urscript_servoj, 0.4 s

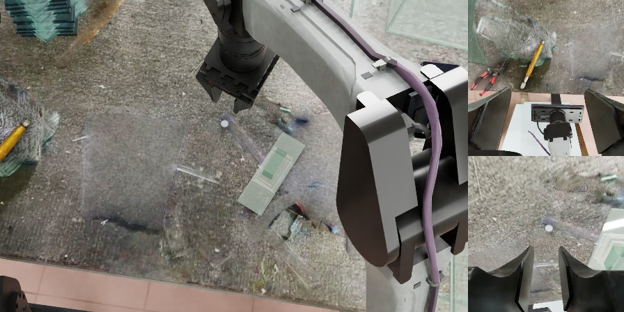R joints 33 121 100 -62 8 55, 345 5 65, 19 -5 -98, -37 -93 -2, 29. L joints 12 86 110 -88 4 10, 272 278 296, 43 1 -90, 1 -100 -1, 87. Camera 1 2 699, 38 -2 -93, 13 -99 8
servoj([0.5816, 2.1111, 1.7450, -1.0777, 0.1446, 0.9601]) # right
rq_move(170) # right
servoj([0.2026, 1.5025, 1.9115, -1.5390, 0.0753, 0.1728]) # left
rq_move(0) # left

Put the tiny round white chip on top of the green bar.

servoj([0.5848, 2.1443, 1.6794, -1.0120, 0.1387, 0.9444]) # right
rq_move(166) # right
